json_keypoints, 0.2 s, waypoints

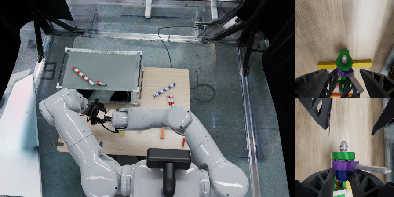R 349 258 57, 27 28 -92, 96 -2 28, 21. L 352 318 97, -1 -50 -87, 100 -2 0, 49. Camera -23 53 1304, 38 2 -92, 5 -100 0
{"right": {"points": [316.1, 224.7, 167.8, 329.4, 258.6, 51.6, 368.5, 257.6, 62.9]}, "left": {"points": [353.4, 377.4, 200.5, 386.1, 316.8, 96.4, 317.4, 318.4, 96.6]}}

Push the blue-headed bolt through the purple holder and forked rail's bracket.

{"right": {"points": [316.2, 224.4, 167.7, 335.3, 258.4, 53.3, 362.5, 257.7, 61.2]}, "left": {"points": [353.2, 397.5, 230.7, 386.2, 337.1, 126.6, 317.4, 338.6, 126.6]}}
